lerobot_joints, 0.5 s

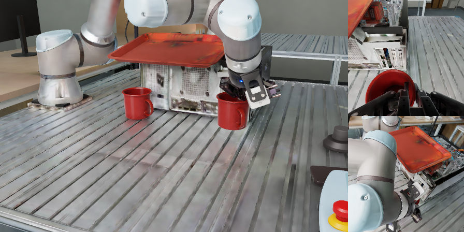R joints 60 -55 82 -93 -55 52, 657 -48 95, -1 67 -74, 100 1 0, 14. Camera 796 -886 352, -36 87 -34, 92 38 0
{"j1.pos": 60.0, "j2.pos": -55.1, "j3.pos": 82.0, "j4.pos": -92.6, "j5.pos": -54.7, "j6.pos": 51.8, "grip.pos": 16}

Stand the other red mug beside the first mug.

{"j1.pos": 53.5, "j2.pos": -72.4, "j3.pos": 109.6, "j4.pos": -98.7, "j5.pos": -57.8, "j6.pos": 44.2, "grip.pos": 0}
